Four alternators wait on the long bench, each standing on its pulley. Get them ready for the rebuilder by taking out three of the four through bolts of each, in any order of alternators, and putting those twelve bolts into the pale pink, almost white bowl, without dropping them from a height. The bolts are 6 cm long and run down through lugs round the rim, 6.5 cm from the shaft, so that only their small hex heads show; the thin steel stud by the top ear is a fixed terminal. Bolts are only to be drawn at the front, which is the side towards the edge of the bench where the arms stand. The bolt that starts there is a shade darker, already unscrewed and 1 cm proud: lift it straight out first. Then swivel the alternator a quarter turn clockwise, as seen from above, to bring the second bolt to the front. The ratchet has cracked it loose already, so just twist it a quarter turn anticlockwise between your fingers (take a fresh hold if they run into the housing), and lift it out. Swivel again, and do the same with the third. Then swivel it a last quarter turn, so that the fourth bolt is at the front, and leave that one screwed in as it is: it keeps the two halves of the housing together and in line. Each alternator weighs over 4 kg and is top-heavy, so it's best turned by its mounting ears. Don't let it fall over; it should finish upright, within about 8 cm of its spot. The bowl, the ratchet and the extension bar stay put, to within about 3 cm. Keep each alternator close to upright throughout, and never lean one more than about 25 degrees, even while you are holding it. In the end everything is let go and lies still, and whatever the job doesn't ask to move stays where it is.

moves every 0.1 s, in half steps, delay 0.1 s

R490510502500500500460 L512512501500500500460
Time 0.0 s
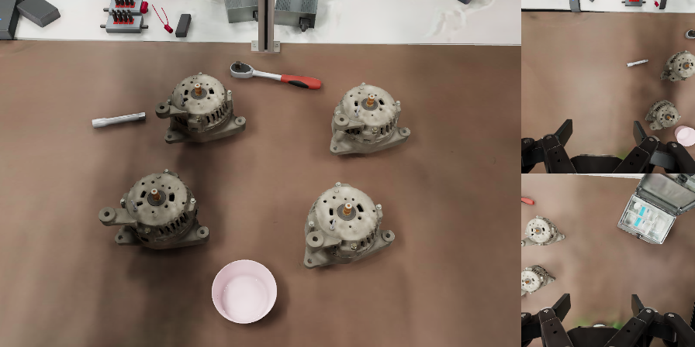C558 R639603383503600494600497501087e633564273 L377606397497600504600503499087e369562279

R479522503500500500460 L525522502500500500460
R451550509503500501460 L558550506500500500460
R434570511503500501460 L579568509500498500460
R422586512503500501460 L594584512500498500460
R419590516503500501468 L594586512500500500465
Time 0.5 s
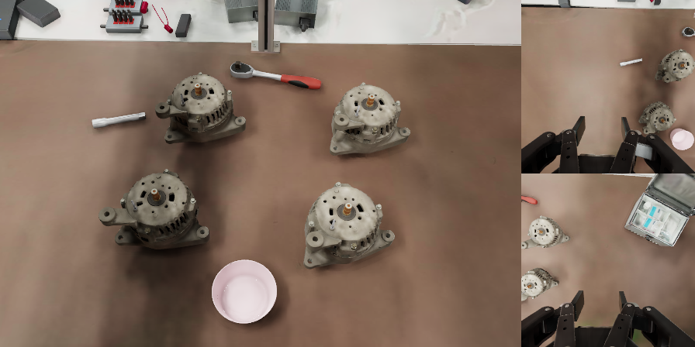C558 R624619386503600495600497502039e631563273 L396622399498600503600502499043e372563282

R417590516503500501478 L594584512499500498475
R416590515503500501488 L595584511499498498484
R417590516 L596584513500498500494
R417588516 L596584513
R418588518503500501500 L596584513500498500500
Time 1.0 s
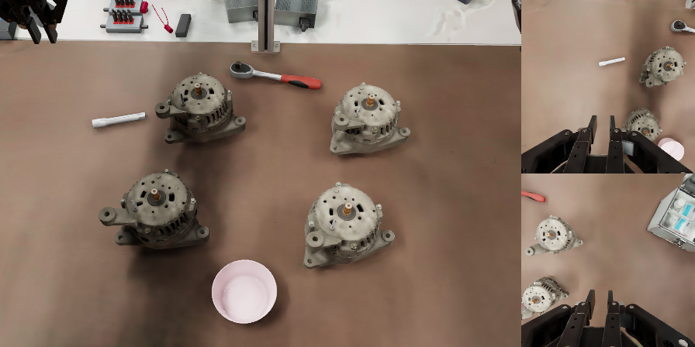C558 R604641389502600496600498502022e627565276 L419642401499600503600501499022e376567289

R418588518 L594584513
R420590517504500500500 L594584513
R418590518 L599582513498498501500
R418588518 L596582513
R420588517503500501500 L596582517
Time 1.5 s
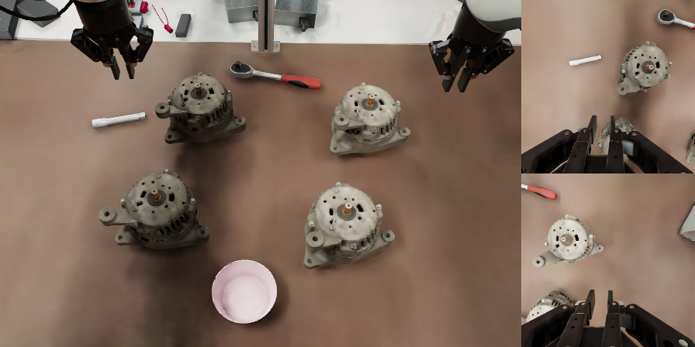C558 R579668394501600498600499502022e621571287 L447668404499600501600501501022e386578303

R421584519 L594580513499500498500
R424582518 L594578513
R437566516503500501500 L575564514
R449552515 L561552513
R471530509 L539528508
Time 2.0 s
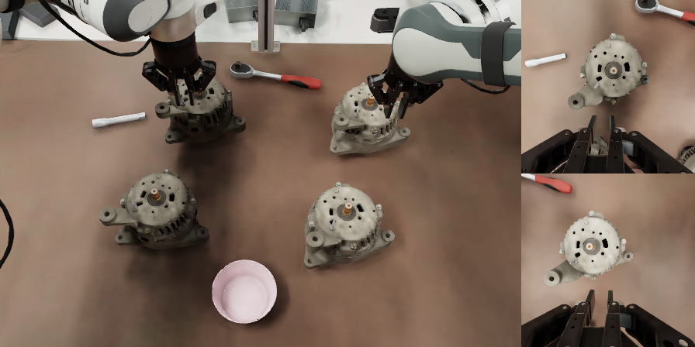C558 R562686397500600500600500503022e616579296 L468686406500600500600500501022e395591313

R479518507 L525516506500498500500
R491506504 L508506503
hold
hold
hold
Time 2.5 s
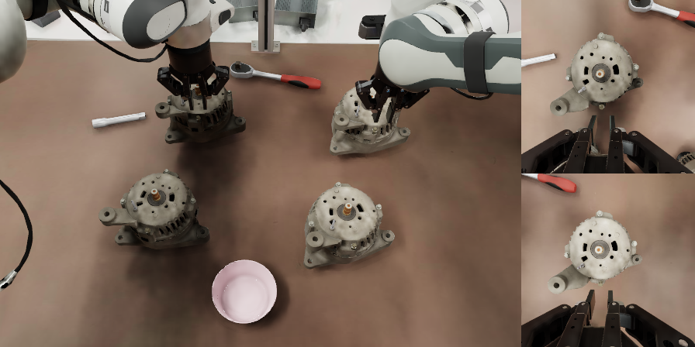C558 R561688398500600500600500502022e614581299 L470688407500600500600500501022e398595315

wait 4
R499514498500498500495
R497526499500498500495
R496548500
R494560501
R496550502
R497532504
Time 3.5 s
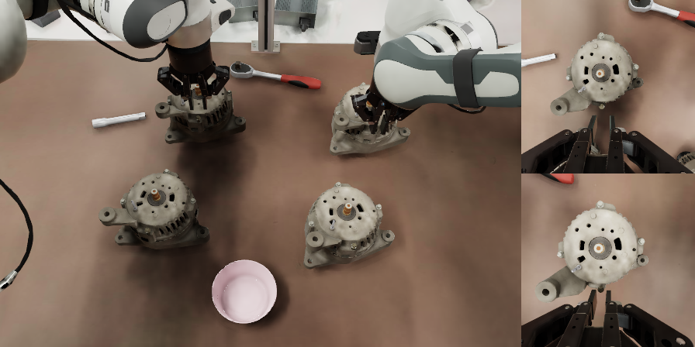C558 R560699397500600500600500503017e613584301 L470688407500600500600500501022e398595315

R501514502
R501512502
R501510502
R501504502
R501504502
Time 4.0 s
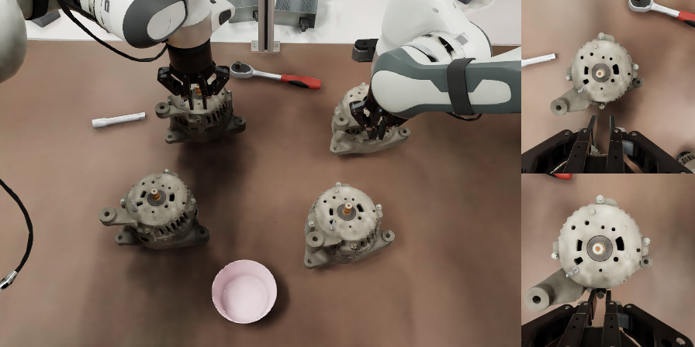C558 R560701397500600500600500503017e613585302 L470688407500600500600500501022e398595315

R501504502
R501504502
R501504502
R501504502
R501504502
R501500502500500500483 L498504501500500500495
R501498502500500500483 L497508499500500500495
R500494500500500500486 L497522499
R497492499500500500489 L497530499
R497476499500500500490 L496540500
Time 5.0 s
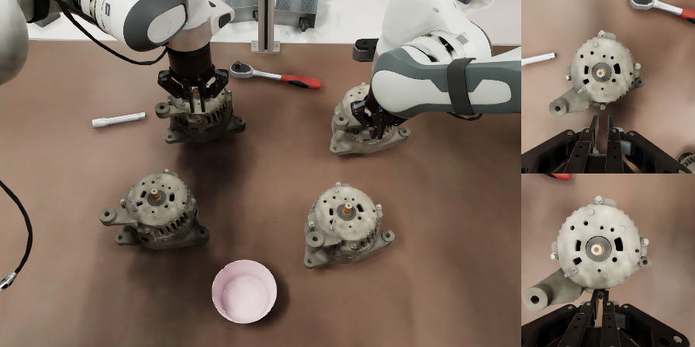C558 R560701398500600500600500503010e613584301 L469691406500600499600500501017e398596315

R497458499500500500490 L494540501
R496430500 L496536500
R497418495 L496530502
R492436488501498502491 L498520501
R486454480501494502491 L498514501
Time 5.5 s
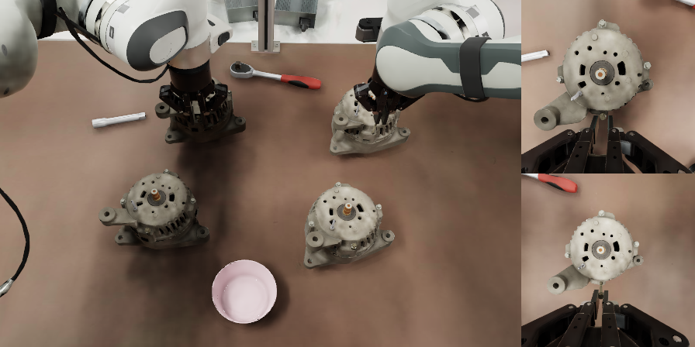C558 R559686398501600501600499504009e614579296 L468700406500600499600500502017e398598316

R462464447505482502491 L500510500
R440462420510472502491 L501510502
R425468396514468502491 L501510502
R428476392517466503491 L499508503
R428488397516464506491 L499506503
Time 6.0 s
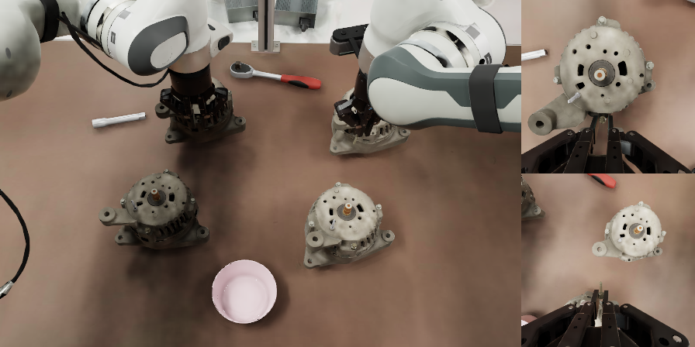C558 R541677374496599512595500532009e614569280 L468701406500600499600500502017e398599317

R427492395516464506491 L499506503
R424498394514464507491 L499506503
R425504396515464508491 L499506503
R428514397513464509491 L499506503
R428520397513466509491 L500506500
